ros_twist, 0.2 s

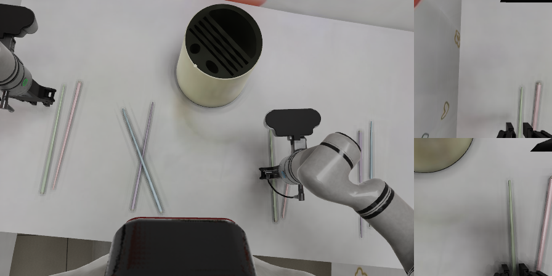R 191 -222 13, 0 1 -100, 4 -100 -1, 19. L 337 271 69, -1 0 -100, -9 -100 0, 19. Camera 144 11 905, 14 -9 -99, 0 -100 9

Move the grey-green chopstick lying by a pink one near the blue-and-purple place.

right_twist: {linear: {x: 0.001, y: 0.004, z: -0.013}, angular: {x: 0.00, y: 0.00, z: 0.00}}
right_gripper: {position: 0.019}
left_twist: {linear: {x: 0.000, y: 0.000, z: 0.000}, angular: {x: 0.00, y: 0.00, z: 0.00}}
left_gripper: {position: 0.019}
